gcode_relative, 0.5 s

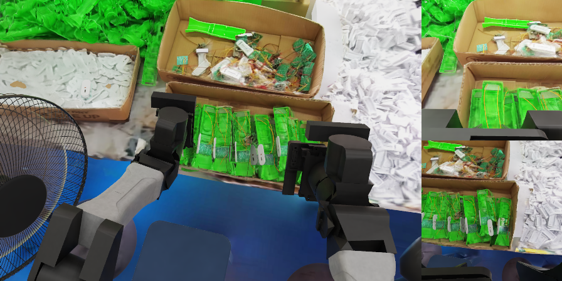R 335 -203 230, 74 -2 -67, -1 -100 1, 74. L 513 72 93, 89 -6 -46, -7 -100 0, 25. Camera 49 -12 891, 47 1 -88, 5 -100 2

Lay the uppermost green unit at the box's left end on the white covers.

T2 G91 G1 X29.1 Y43.6 Z33.7 A0.1 B0.5 C6.9 S17.5
